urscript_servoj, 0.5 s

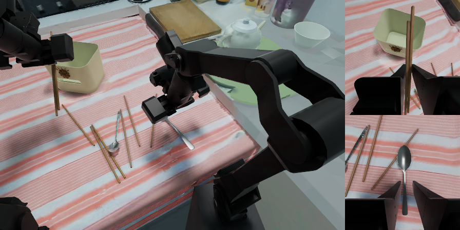R joints 17 79 50 -43 -3 -8, 274 -136 84, 29 14 -95, 44 -90 0, 20. L joints -6 90 79 -45 4 -3, 403 176 198, 55 -13 -82, -9 -99 9, 8. Camera -128 -66 565, 62 -11 -78, -18 -98 0
servoj([0.3016, 1.3802, 0.8813, -0.7464, -0.0478, -0.1433]) # right
rq_move(195) # right
servoj([-0.1045, 1.5748, 1.3773, -0.7778, 0.0714, -0.0588]) # left
rq_move(231) # left

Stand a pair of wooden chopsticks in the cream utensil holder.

servoj([0.3150, 1.4498, 0.8026, -0.6299, -0.0487, -0.1562]) # right
rq_move(194) # right
servoj([-0.0002, 1.8679, 1.7704, -0.5308, 0.3059, 0.1959]) # left
rq_move(255) # left
